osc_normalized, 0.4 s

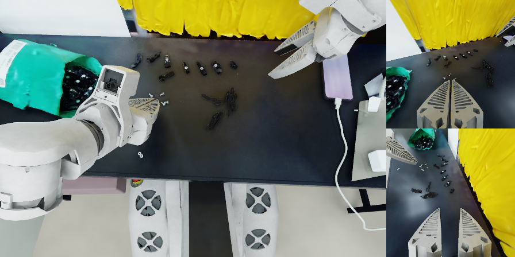R 584 -175 72, 15 40 -90, 94 -35 0, 59. L 498 119 44, 60 -24 -76, -38 -92 -1, 2. Camera 236 29 549, 37 0 -93, -3 -100 -1

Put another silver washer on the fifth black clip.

[-0.008, -0.018, 0.009, 0.010, -0.002, -0.009, 0.01, 0.001, 0.000, 0.001, 0.000, 0.000, 0.000, 0.99]
